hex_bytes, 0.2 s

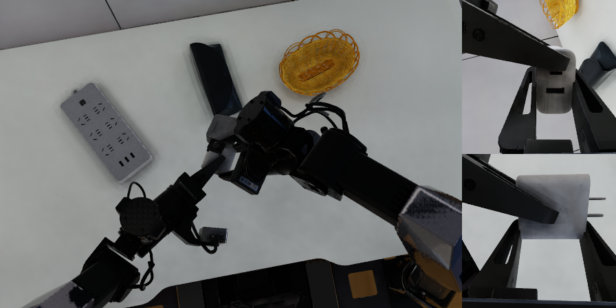R -3 709 128, -58 81 6, 34 17 92, 50. L -26 706 124, 67 24 70, -26 96 -7, 28. Camera 857, 0 98 20, 100 0 0

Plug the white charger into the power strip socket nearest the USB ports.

7F280C7FF7FB7F080F336800800800800800800D90
